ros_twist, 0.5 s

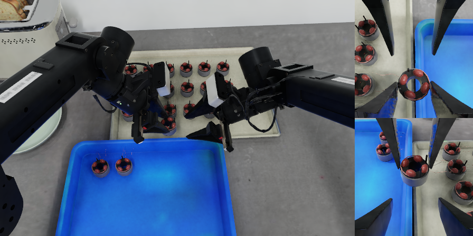R 437 -40 69, 2 84 -54, 100 -4 -1, 50. L 439 17 84, -4 -60 -80, -100 3 3, 35. Camera 74 14 604, 58 -4 -81, -7 -100 0

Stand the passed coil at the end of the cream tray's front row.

right_twist: {linear: {x: 0.000, y: 0.025, z: -0.003}, angular: {x: 0.00, y: 0.01, z: 0.00}}
right_gripper: {position: 0.050}
left_twist: {linear: {x: -0.001, y: 0.000, z: -0.001}, angular: {x: 0.01, y: 0.01, z: 0.00}}
left_gripper: {position: 0.020}
